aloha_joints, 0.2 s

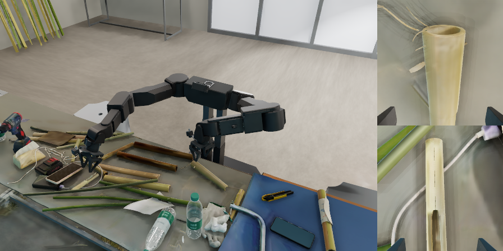R joints -90 23 86 -44 -85 -30 64, 827 -265 79, 49 -7 -87, -15 -99 0, 52. L joints 115 -41 -113 105 86 -46 -68, 500 163 88, 11 -4 -99, -95 30 -12, 64. Torso joints 160. Base. Camera 1524 688 1059, -71 -41 -56, -50 87 0
[2.000, -0.719, -1.964, 1.825, 1.501, -0.806, -1.192, 0.64, -1.574, 0.398, 1.494, -0.776, -1.490, -0.524, 1.119, 0.52, 0.160, 0.000, 0.000, 0.000]

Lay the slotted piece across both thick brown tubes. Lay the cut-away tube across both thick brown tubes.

[1.996, -0.717, -1.963, 1.825, 1.501, -0.808, -1.192, 0.65, -1.574, 0.395, 1.494, -0.776, -1.490, -0.524, 1.119, 0.52, 0.160, 0.000, 0.000, 0.000]
